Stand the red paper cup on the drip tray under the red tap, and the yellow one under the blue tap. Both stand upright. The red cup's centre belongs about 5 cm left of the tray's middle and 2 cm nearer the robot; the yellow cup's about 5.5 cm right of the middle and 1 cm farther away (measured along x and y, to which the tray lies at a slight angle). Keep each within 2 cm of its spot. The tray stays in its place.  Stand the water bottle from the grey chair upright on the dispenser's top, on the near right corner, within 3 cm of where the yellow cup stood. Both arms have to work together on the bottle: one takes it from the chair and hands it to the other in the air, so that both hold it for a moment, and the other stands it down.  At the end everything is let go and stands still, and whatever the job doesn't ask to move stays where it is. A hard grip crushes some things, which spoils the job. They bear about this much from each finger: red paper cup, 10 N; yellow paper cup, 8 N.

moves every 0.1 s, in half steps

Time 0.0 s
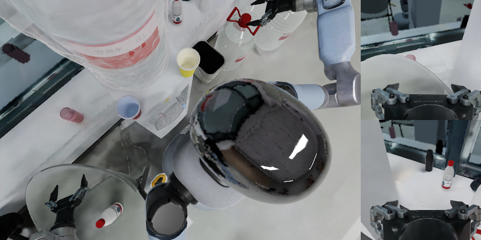C580 R574683403423561520525500597103e646660302 L396683224469560573592500539104e499651127

R490492485500496503476 L513492512504508498476
R476484470499490507476 L526484525510516498476
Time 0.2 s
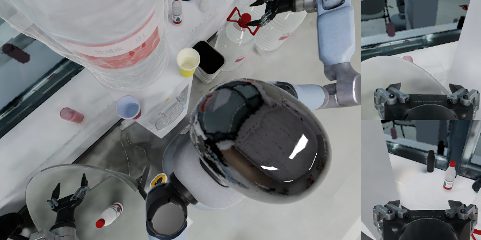C580 R572682401422560518523501597091e646660301 L398682226472559576594498535091e498650127

R460472449499484510483e511474486 L541472538516526498483e488464492
R451466435499480513500e515466481 L552466546520532497500e480458489
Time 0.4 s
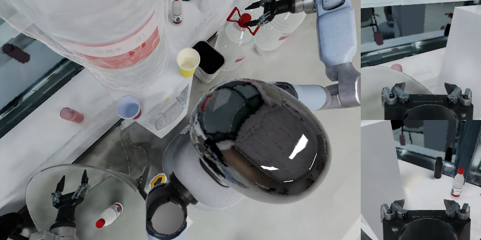C580 R567678395418556512517502599080e647658300 L403678231481553583597496524080e496648127

R445466418498474514500 L557470548520534497500
R438458409498470517500 L558468552521536495500
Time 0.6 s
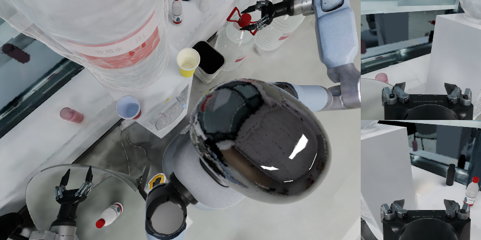C580 R562674386414551504507504600080e648657298 L409674236494547588599493511080e493646126

R432454406498470520500e508480488 L560464553524538495500
R431454407498470520500e511470491 L557462553524538495500
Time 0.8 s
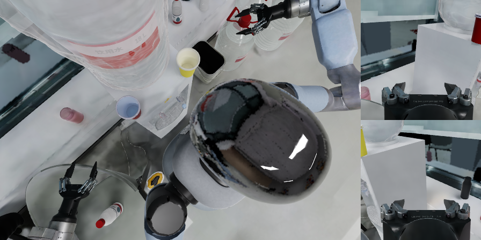C580 R554669377410543494495505600080e648656297 L416670242507539592599491496080e488647126

R435462406498470517500 L557464553524538495500
R432458403499468518500 L557462553523538496500
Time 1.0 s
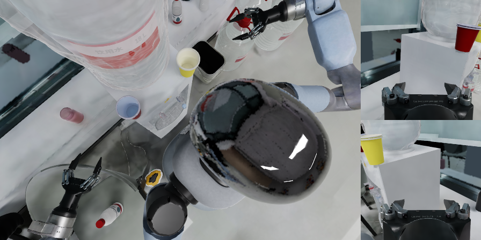C580 R548664367409537483484505599080e649654297 L422666248521530593598490481080e481647127

R429454403498468520500e505480510 L557464553523538496500e424488511
R429454403498468520500e506470514 L558462555525540496500e416482514
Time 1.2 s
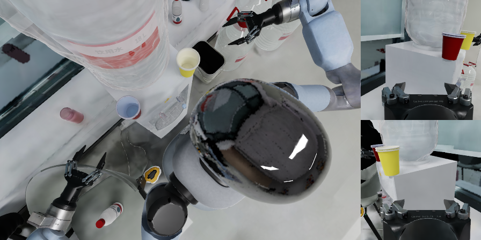C580 R540659357408529473473504596080e649653299 L429662254535521591594492466080e473646128

R433462404496468516500 L561466552522540494500
R433460404498470517500 L560466553521538495500
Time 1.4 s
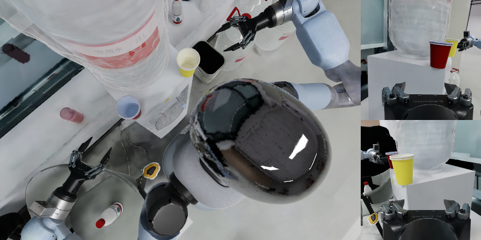C580 R534655348410523463462504593080e649652301 L435658259548513587588494452080e463644131

R441462417498474517500 L558466552521536498500
R450466425498476514500e498482528 L555468549520534497500
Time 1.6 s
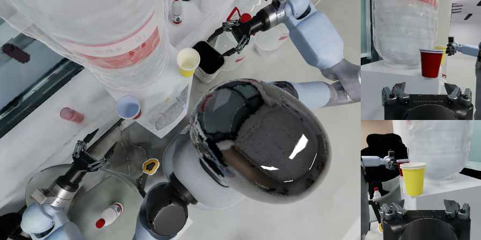C580 R528650340413517455454502589080e648651304 L442654264559506580580497441080e454642134

R463476446499484510500e501474525 L542476537514526497500
R475486460500488506500 L529484525510518498500
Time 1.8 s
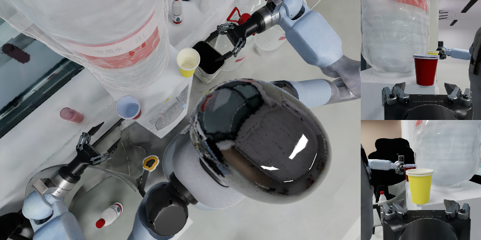C580 R524648335415515450450501586080e649649306 L446651268566502575575500434080e447640137

R488492481500494503500 L513492512504508498500
R494498492 L502500504
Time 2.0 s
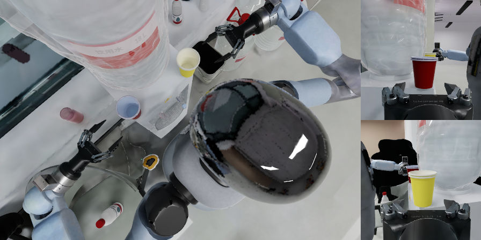C580 R523648333415514449448500585080e648649307 L447651269568501573573500432080e445639139

hold
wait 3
R483502489 L513498515
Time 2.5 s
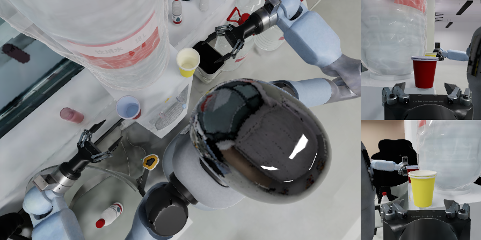C580 R523648333415514449448500586080e648649307 L447651270567501574574500433080e444638139

R467506480 L528498529
R455508466 L545498537
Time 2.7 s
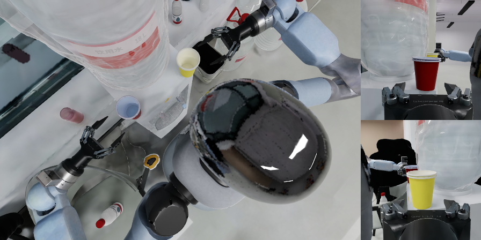C580 R519649331415514449449500586080e648648308 L449651273567500574574500433080e443638140

R448508462 L549498544
R444508458500498500495 L554500545500502500495
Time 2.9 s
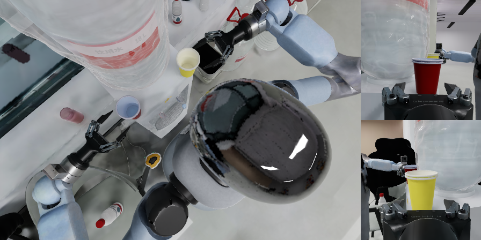C580 R513650328415514449449500586080e648648310 L454650278567500574574500433079e441637141

R444508458500496500495 L555500544500502500495
R455506463501496501495 L546500535500502500495
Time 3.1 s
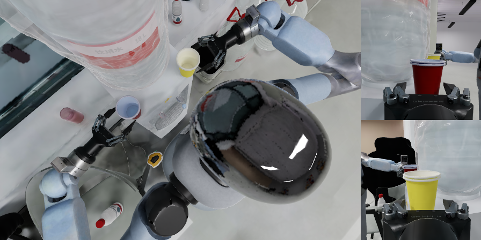C580 R507650324415514449448500586076e647647314 L458650283567500574574500433076e438635143

R467506471501498501495 L539500528500504500495
R483504484500500500495 L523500513500502500495
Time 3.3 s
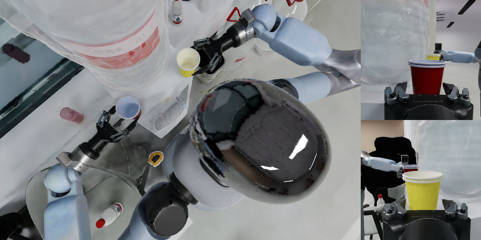C580 R504651322415514449448500585074e646646315 L461650285567500574574500433073e436634144

R496502493500498500495 L511500502500502500495
R500500500500500500495 L503502500500500500495
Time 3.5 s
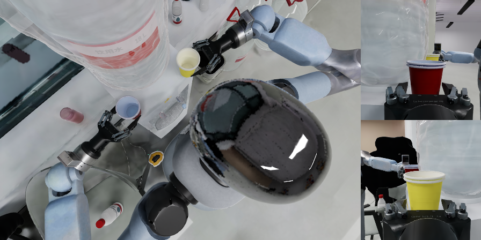C580 R504651321416514448448500585071e646646316 L462650285568500574574500432069e436634145

R500500503500500500495 L501502499500500500495
R500500503500500500495 L501502499500500500495
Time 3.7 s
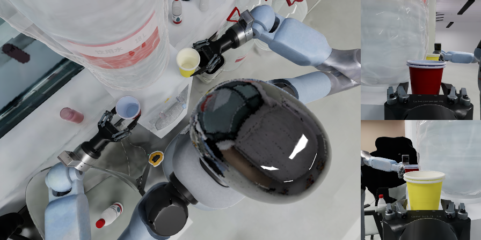C580 R504651321416514448448500585068e646646316 L462650285568500574574500432066e436634145

R500500503500500500495 L501500499500500500495
R501500501500500500495 L501500499500500500495
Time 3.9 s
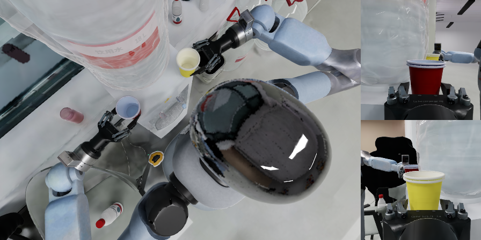C580 R504651321416514448448500585065e646646316 L462650285567500574574500433063e436634145

R500500500500500500495 L501500499500500500495
R500500500500500500495 L501500499500500500495
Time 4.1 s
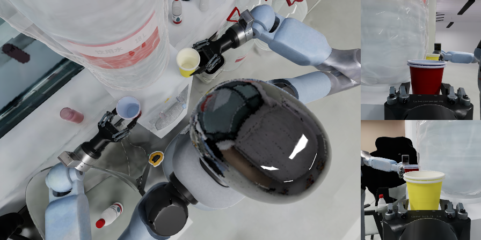C580 R504651321416514448448500585062e646646316 L462650285567500574574500433060e436634144

R500500500500500500495 L500500500500500500495
R500500500500500500495 L500500500500500500495
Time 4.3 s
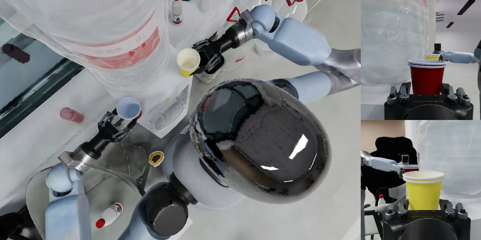C580 R504651321416514448448500585061e646646316 L462650285567500574574500433058e437634144

R500500500500500500495 L500500500500500500495
R500500500500500500495
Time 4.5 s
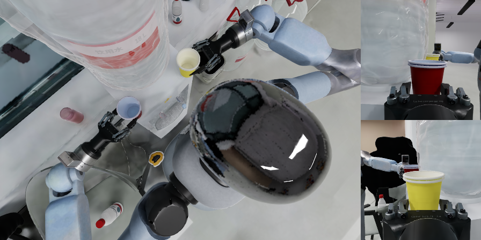C580 R504651321416514448448500585060e646646316 L462650285567500574574500433058e437634144

R506484497500502500508 L507484493
R513468495 L512468487500498500508
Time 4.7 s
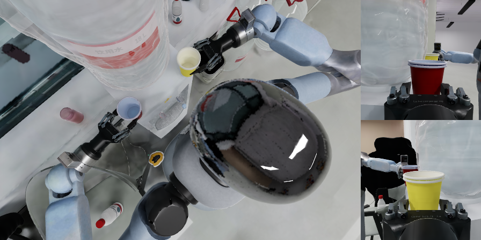C580 R505649321415514449448501586060e647647313 L463649284567501574574499433058e439635143

R540478478501504501500 L536476459501496501500
R564496464501506501500 L557494433503494500500
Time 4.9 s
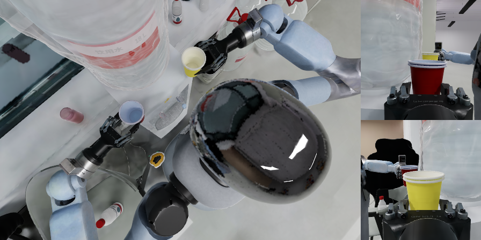C580 R510647319414513450450500587060e648650305 L467647279566501575575500434058e448640137

R572530458500514500500 L567526423503484500500
R572556458501520499500 L566550424501474499500
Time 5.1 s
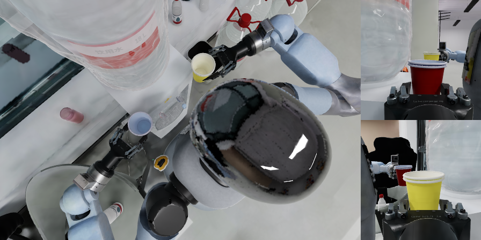C580 R518652315411514456455499589060e650652288 L473652271560501580580501440058e467645130

R543584475499526499500 L540580455501464496500
R513606493497528500500 L512606487500458497500
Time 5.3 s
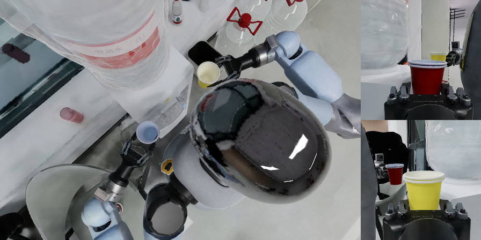C580 R521662314407515465465498594060e649652270 L475662267548501588588502452058e487646126

R500610494496532502500e478480386 L506608500500456494500
R496610493496536502500e468482385 L506600503501454493500
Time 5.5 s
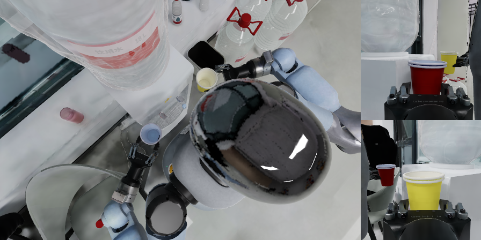C580 R521674315404515478477498597060e646651258 L476673267533502594594502467058e501645127

R491598486496538502500 L509586508503454494500
R487588485496540502500 L509578511503454494500
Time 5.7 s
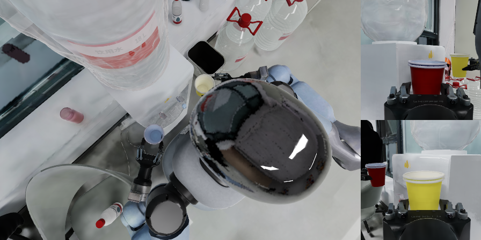C580 R521685314401515492492498600061e640650246 L476683268517501599599503483058e514645129

R482584481496540502500 L510570512503454494500
R482584481497538503500e452474422 L510568512503454494500
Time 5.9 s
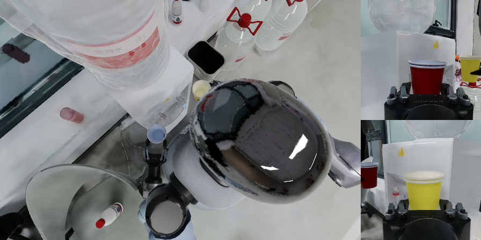C580 R519694313401514507506498600061e634649235 L477690270500501600600502500058e529646135

R484596482497532503500e470490458 L510586515503460494500
R487610476494524500500 L512608517501466496500
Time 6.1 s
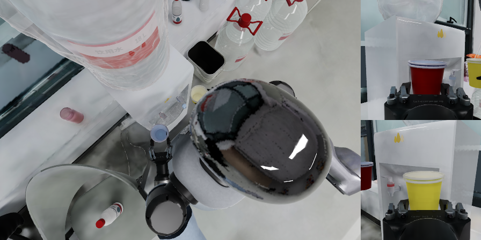C580 R517704311402514517517498599061e630649230 L478700271487500599599502513058e539650142

R485612481496516502500 L510622518501484496500e501574525
R487610485497510503500e493556516 L510628518501498496500e440590493
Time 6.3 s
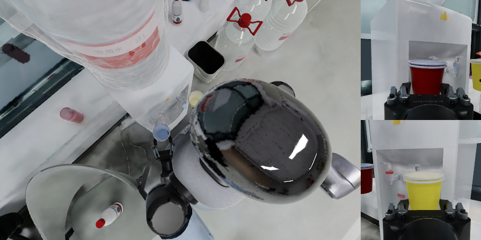C580 R516715309403514522522499598061e627654228 L479712273482500598598501518058e540657145

R491600489497506500500e514546535 L513618515500508500500
R492588482497502500500 L509604514500508500500
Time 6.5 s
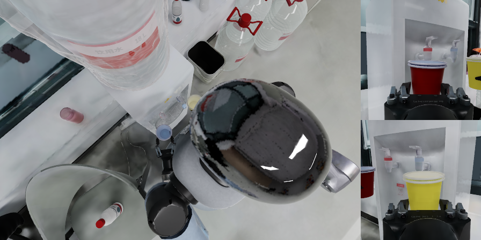C580 R515725308404514523523499597061e627659231 L480723274485500599599501515058e535665145

R493562490 L505576510
R496546493499504499500e515518531 L504556507499504499500e453536494
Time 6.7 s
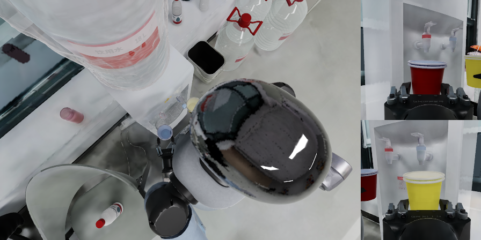C580 R514731307404514525525500597061e627662233 L481730275486500599599501514058e532670146

R497522497e522502529 L503528506e460518487
R498508490 L503508503
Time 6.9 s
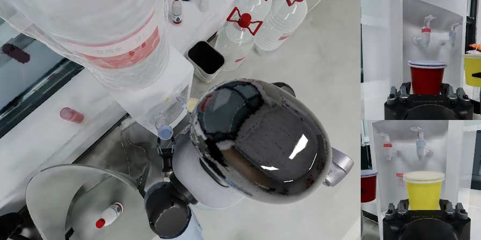C580 R514733307404514525525500597061e629662235 L481732275487501599599500513058e528672145

hold
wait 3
R489516500 L499516513
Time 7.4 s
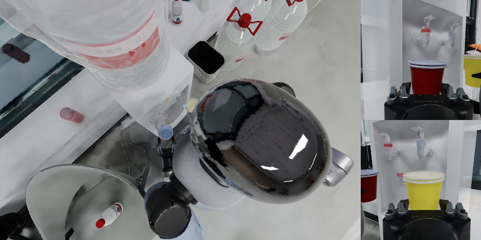C580 R514733306404514525525500597061e629663235 L481733276488501599599500512058e528673145

R476534502 L498534526501502499500
R459552508e498556542 L496554543501504499500e464560524
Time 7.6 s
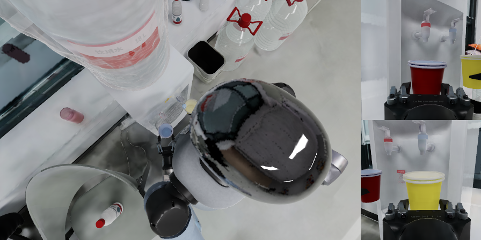C580 R511737307404514525525499597061e628667237 L481737279488500599599500512058e526677147

R449566510e499566554 L495566553500506500500e454570531
R445558506 L499558557
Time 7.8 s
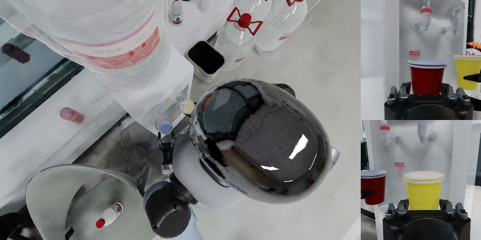C580 R505744308404514525525499597061e627674242 L480743284491500600600500509058e522684150

R445546509 L496546557
R452534513e494546547 L496536551e470544529
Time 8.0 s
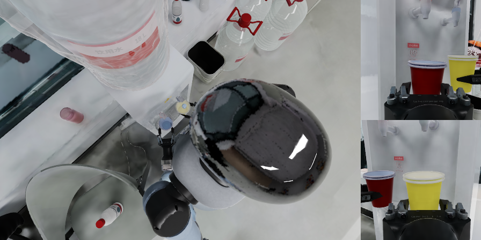C580 R500748309404514525525500597061e625679245 L480747290490500600600500510058e520689154

R458528513e505538559 L494530544e461538521
R475524504 L502526527
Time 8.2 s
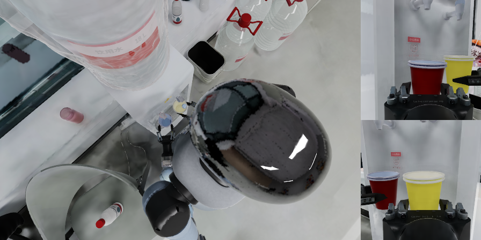C580 R497751310404514525525500597061e625682250 L479750294491500600600500509058e517692156

R486520500 L502520513
R496514502500500500514e515508539 L502514504500500500514
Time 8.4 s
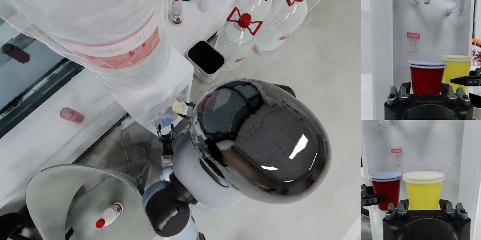C580 R496752310404514525525500597062e625684252 L479752294491500600600500509060e516693157

R496506502499502501508e523504546 L500508503500500500511e471504492
R498502496 L501504501500500500507e473502491
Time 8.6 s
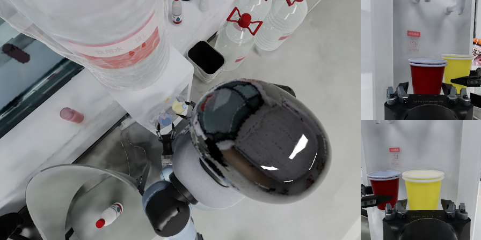C580 R495753310404514526526500597069e627684256 L479752295490500600600500510068e514694157

R498500496
hold
